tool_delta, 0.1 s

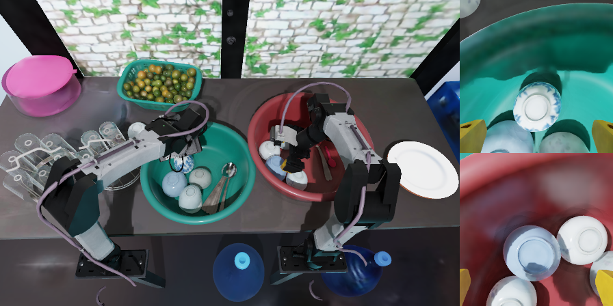R 193 752 442, -48 88 5, 8 -1 100, 94. L -151 763 465, -13 87 48, 95 -3 31, 81. Camera 891, 2 86 50, 100 -2 0

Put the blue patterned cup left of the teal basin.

R492499520504502498500 L490497521504499500499
